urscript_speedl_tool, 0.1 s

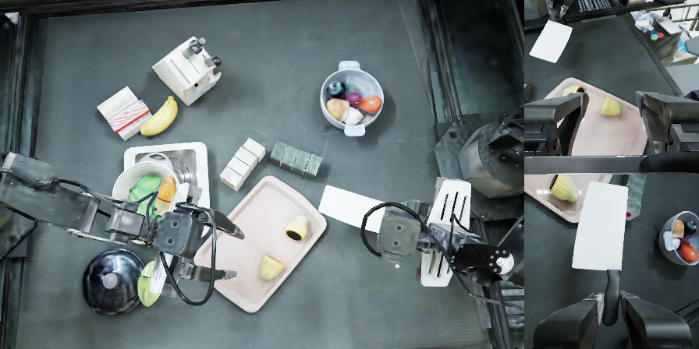R 224 682 140, -28 84 47, 16 -44 89, 15. L -45 645 72, 84 50 -18, -21 1 -98, 48. Camera 798, -1 96 29, 100 1 0

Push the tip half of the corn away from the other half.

speedl(in_tool([-0.083, 0.032, 0.068, 0.38, 0.08, 0.18]), a=5) # right
rq_move(255) # right
speedl(in_tool([0.000, 0.000, 0.000, 0.00, 0.00, 0.00]), a=5) # left
rq_move(64) # left
